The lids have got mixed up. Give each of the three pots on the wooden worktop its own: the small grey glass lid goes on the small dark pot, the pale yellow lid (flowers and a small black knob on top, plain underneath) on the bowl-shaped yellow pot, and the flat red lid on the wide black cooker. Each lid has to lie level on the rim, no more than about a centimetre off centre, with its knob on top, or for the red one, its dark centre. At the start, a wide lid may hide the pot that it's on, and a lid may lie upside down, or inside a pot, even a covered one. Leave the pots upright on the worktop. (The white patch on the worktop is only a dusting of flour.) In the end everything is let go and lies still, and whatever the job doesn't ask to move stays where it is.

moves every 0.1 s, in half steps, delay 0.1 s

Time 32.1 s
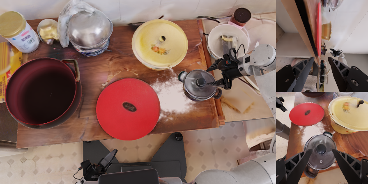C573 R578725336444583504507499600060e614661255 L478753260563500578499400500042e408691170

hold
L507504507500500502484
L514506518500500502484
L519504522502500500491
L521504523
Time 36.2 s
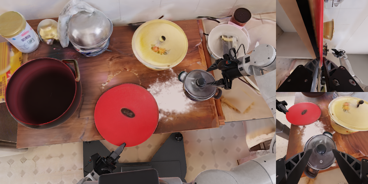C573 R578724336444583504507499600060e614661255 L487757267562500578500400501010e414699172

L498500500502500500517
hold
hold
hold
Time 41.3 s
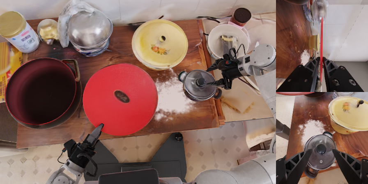C573 R578724336444583504507499600060e614661255 L467717283551499586500400499008e408679162

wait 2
L464504514498488500493e513502491
L374508541498456500493e544508473
L270512551500422500493e578512457
L210514518498406502493e598512455
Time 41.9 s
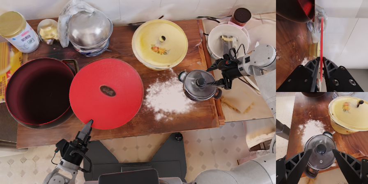C573 R578724336444583504507499600060e614661255 L457717287540499592499400499008e412680160

L222512471496412502493e595506461
L312508455498440502493e567502478
L424506475498476502493e527502491
L489502495
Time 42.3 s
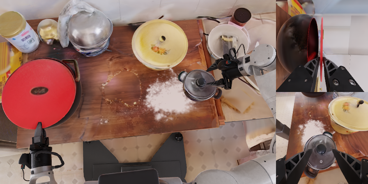C573 R578724336444583504507499600060e614661255 L404719285482500598500400500008e430682152

hold
hold
hold
L500510500
L500522500
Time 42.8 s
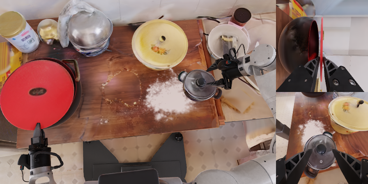C573 R578724336444583504507499600060e614661255 L403719285480501598500400501008e431682152

L500530500
L500528500
L500524500
L500516500
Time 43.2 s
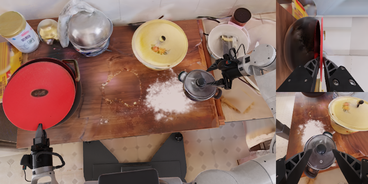C573 R578724336444583504507499600060e614661255 L403724284480501598500400501008e431684153

L500510500
L500510500
L500512500
L500512500
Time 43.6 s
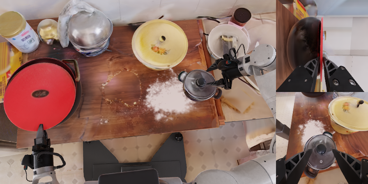C573 R578724336444583504507499600060e614661255 L403726284480501598500400501008e430685154

L502506502502502500514
L502504502502502500511
L500506500498500500508
L500510498
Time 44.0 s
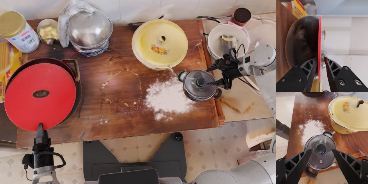C573 R578724336444583504507499600060e614661255 L403726285481499598500400499019e430686154

L500508498
L500508498
L501508492
L502506486
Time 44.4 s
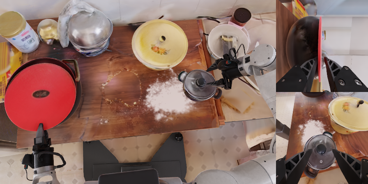C573 R578724336444583504507499600060e614661255 L403727285480499598500400499019e430686154

L502504486
L501506488
L501504488
L501504488
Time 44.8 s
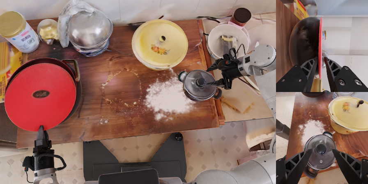C573 R578724336444583504507499600060e614661255 L403727283481500598500400500019e431685153

L501504490e515498496
L501504490e517500496
L499504490
L499504490
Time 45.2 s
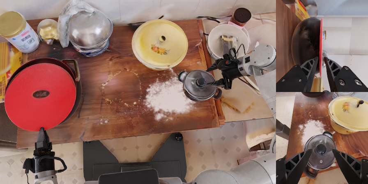C573 R578724336444583504507499600060e614661255 L404728281481500598500400500019e433684152

L499504490
L499504488
L501504488
L501504488
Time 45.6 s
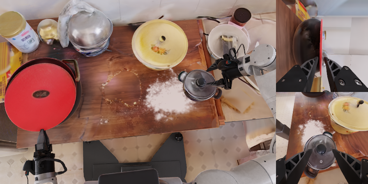C573 R578724336444583504507499600060e614661255 L404728279481500598500400500019e434683152

L501504492
L498504496e514504500
L498504498e514506500
L496504500
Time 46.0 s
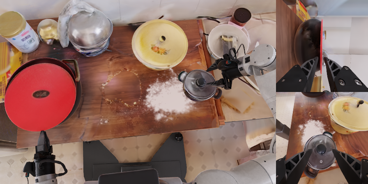C573 R578724336444583504507499600060e614661255 L405728278481500598500400500019e435682151

L498504500
L498504498
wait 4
L496496500500500500481
L490492501500500500481
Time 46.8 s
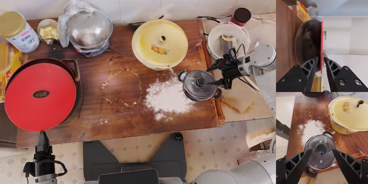C573 R578724336444583504507499600060e614661255 L404728277480500598500400500013e436683151

L490494513500500500493
L495496526
L496494530
L500496520
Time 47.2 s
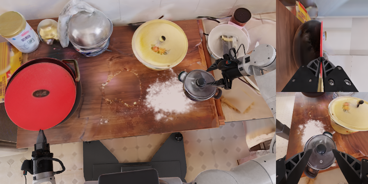C573 R578724336444583504507499600060e614661255 L402728280480501598500400501000e435685152

L500498520
L497500524
L497498526
L498500520
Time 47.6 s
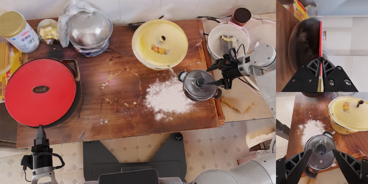C573 R578724336444583504507499600060e614661255 L401727285480500598501400500000e433687154

L502492504
L505484489
L506476483500500498540
L506474483502500498540
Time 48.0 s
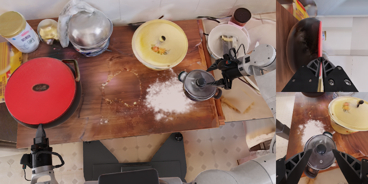C573 R578724336444583504507499600060e614661255 L401726285480501598500400501005e433687154

L506472485502500500531
L504472484502500500512
L506474485
L505484491e521492492
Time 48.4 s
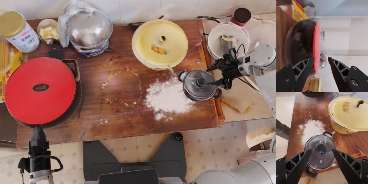C573 R578724336444583504507499600060e614661255 L402721281480500598500400500041e435682151

L502492498e516502498
L500496502
L502496502
hold
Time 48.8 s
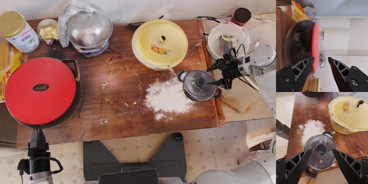C573 R578724336444583504507499600060e614661255 L402720280480500598500400500041e437682150

hold
hold
hold
hold
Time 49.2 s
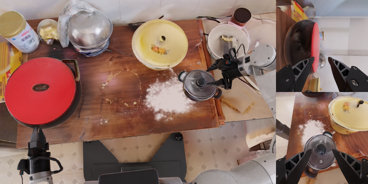C573 R578724336444583504507499600060e614661255 L402720280480500598500400500041e437682150

hold
hold
hold
hold
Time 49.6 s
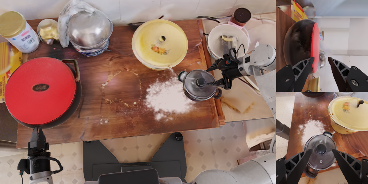C573 R578724336444583504507499600060e614661255 L403720280480500598500400500042e437682150

hold
hold
hold
hold
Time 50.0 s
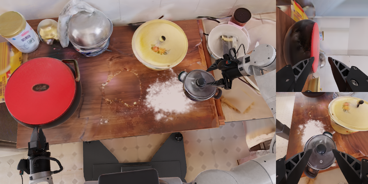C573 R578724336444583504507499600060e614661255 L403720280480500598500400500042e437682150

done
